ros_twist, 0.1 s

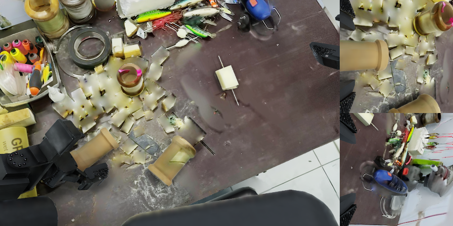R 383 -440 153, 76 30 -57, 39 -92 5, 82. L 352 126 19, 16 -55 -82, -96 -29 1, 82. Camera 155 17 784, 27 -11 -96, -38 -92 0

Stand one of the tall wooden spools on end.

right_twist: {linear: {x: 0.000, y: 0.000, z: 0.000}, angular: {x: 0.00, y: 0.00, z: 0.00}}
right_gripper: {position: 0.082}
left_twist: {linear: {x: 0.004, y: 0.000, z: 0.001}, angular: {x: 0.00, y: 0.00, z: 0.00}}
left_gripper: {position: 0.043}
